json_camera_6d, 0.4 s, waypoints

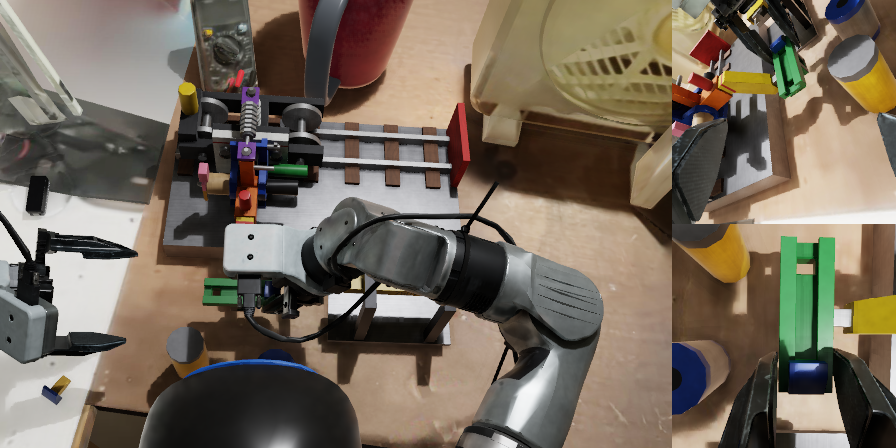R -72 73 694, -57 37 74, -2 -90 44, 28. L -208 70 636, 88 8 47, -21 95 22, 81. Camera 716, 9 -46 -88
{"right": {"position": [-0.072, 0.073, 0.694], "rotation": [-0.825, -0.233, -0.515, -0.019, -0.899, 0.437], "gripper": 0.028}, "left": {"position": [-0.208, 0.070, 0.636], "rotation": [0.432, 0.294, -0.853, -0.208, 0.952, 0.223], "gripper": 0.081}}

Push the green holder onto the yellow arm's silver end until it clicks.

{"right": {"position": [-0.072, 0.069, 0.697], "rotation": [-0.823, -0.237, -0.516, -0.025, -0.893, 0.450], "gripper": 0.000}, "left": {"position": [-0.208, 0.070, 0.636], "rotation": [0.434, 0.285, -0.855, -0.202, 0.955, 0.216], "gripper": 0.082}}
